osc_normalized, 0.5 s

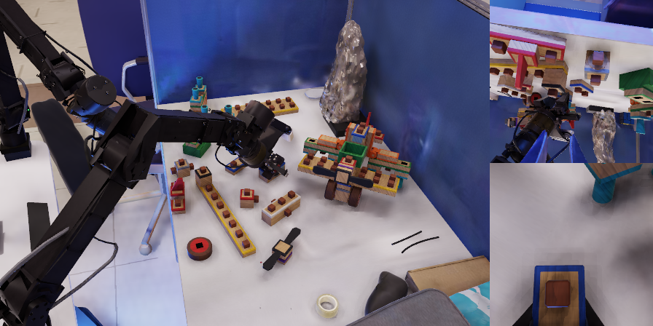R 571 -47 19, 57 21 -79, 34 -94 0, 31. L 297 25 119, 70 -20 -69, 15 98 -13, 20. Camera 161 -819 740, 31 71 -63, 92 -40 0

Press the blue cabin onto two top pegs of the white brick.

[-0.012, -0.021, 0.261, -0.001, 0.002, -0.002, 1.00, 0.000, 0.000, 0.000, 0.000, 0.000, 0.000, 0.54]
